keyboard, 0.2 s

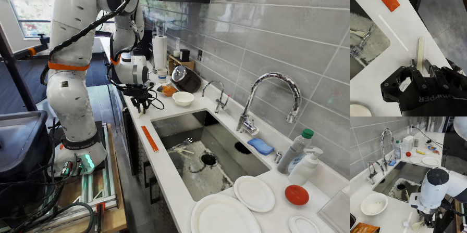R -182 601 917, 0 100 -5, -97 2 26, 33. Camera 787, 3 57 82, 100 -5 0

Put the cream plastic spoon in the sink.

> x18
